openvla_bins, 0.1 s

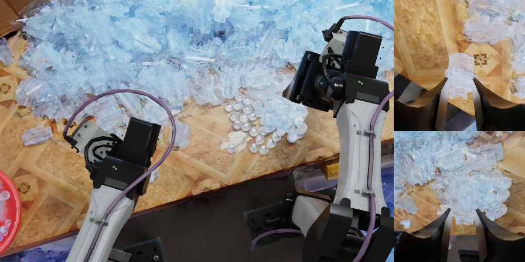R 203 -78 975, -29 -24 92, 91 23 35, 32. L -150 81 990, -35 -10 93, 60 -79 14, 32. Camera 1058, 0 -18 -98

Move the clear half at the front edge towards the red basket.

121 129 124 125 119 128 64 119 128 128 128 127 120 61
